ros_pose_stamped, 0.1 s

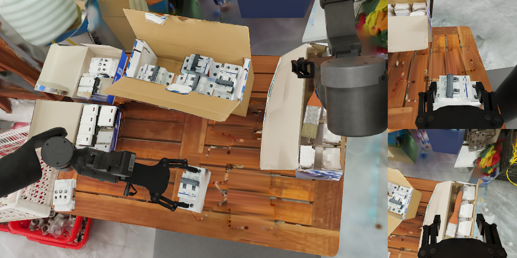R 427 -228 225, 57 5 -82, 8 -100 0, 61. L 237 32 70, -17 -91 -39, -98 18 0, 66. Camera 126 -187 839, 28 26 -92, 6 -97 -25
right_pose: {position: {x: 0.4271, y: -0.2275, z: 0.2248}, orientation: {x: -0.953, y: -0.040, z: -0.302, w: 0.013}}
right_gripper: {position: 0.0610}
left_pose: {position: {x: 0.2365, y: 0.0325, z: 0.0701}, orientation: {x: 0.535, y: -0.640, z: 0.352, w: 0.425}}
left_gripper: {position: 0.0660}

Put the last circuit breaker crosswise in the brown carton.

right_pose: {position: {x: 0.4272, y: -0.2272, z: 0.2247}, orientation: {x: -0.953, y: -0.039, z: -0.301, w: 0.013}}
right_gripper: {position: 0.0603}
left_pose: {position: {x: 0.2381, y: 0.0317, z: 0.0733}, orientation: {x: 0.554, y: -0.664, z: 0.321, w: 0.386}}
left_gripper: {position: 0.0663}
